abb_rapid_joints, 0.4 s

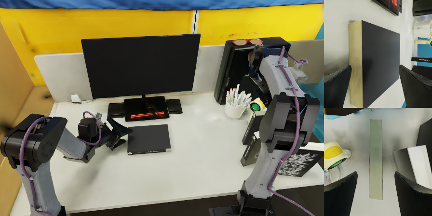R joints -15 101 102 -80 44 74, 312 -485 234, -3 -71 -71, -100 5 0, 57. L joints -16 109 35 49 25 -58, 376 98 54, 67 -64 -37, 1 -50 87, 74. Camera -222 6 772, 72 -8 -69, -12 -99 0
T_ROB_R: MoveAbsJ [-14.6,100.9,102.3,-80.4,43.7,73.9], vmax, fine, tool0;
T_ROB_R: g_MoveTo 56.8;
T_ROB_L: MoveAbsJ [-16.3,108.6,35.3,49.0,25.4,-58.4], vmax, fine, tool0;
T_ROB_L: g_MoveTo 74.0;

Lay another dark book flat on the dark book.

T_ROB_R: g_MoveTo 56.0;
T_ROB_L: MoveAbsJ [-0.7,102.2,41.6,46.9,41.5,-36.9], vmax, fine, tool0;
T_ROB_L: g_MoveTo 86.9;
